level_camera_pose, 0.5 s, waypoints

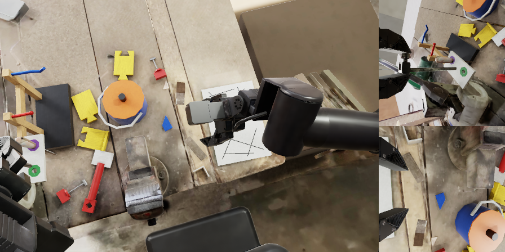R 35 831 213, -41 91 4, -15 -11 98, 70. L -354 570 97, -49 68 54, -73 3 -69, 38. Camera 890, 0 97 25, 100 0 0
R509708303459591504485489598070 L411642274451568554427503431038

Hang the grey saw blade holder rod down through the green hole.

R509711305469595498482496598070 L411644274451568554427503431000
